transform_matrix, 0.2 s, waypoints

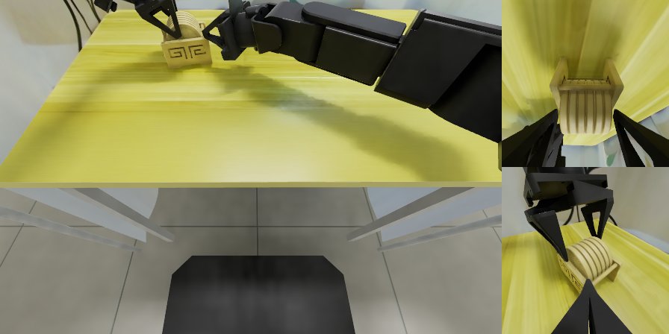R 685 118 71, 44 85 -29, 89 -46 1, 0. L 711 192 80, 9 -34 -94, 97 24 1, 73. Base. Camera 217 25 310, 49 0 -87, 0 -100 0
right matrix: 0.125 0.889 0.441 0.685 0.257 -0.458 0.851 0.118 0.958 0.007 -0.285 0.071; gripper: 0.000
left matrix: -0.220 0.971 0.088 0.711 0.912 0.237 -0.335 0.192 -0.347 0.006 -0.938 0.080; gripper: 0.073
base: 0.000 0.000 0.000

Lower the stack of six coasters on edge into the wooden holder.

right matrix: 0.140 0.889 0.436 0.685 0.278 -0.457 0.845 0.116 0.950 0.003 -0.311 0.065
left matrix: -0.222 0.973 0.070 0.708 0.913 0.233 -0.336 0.191 -0.343 -0.011 -0.939 0.086; gripper: 0.076
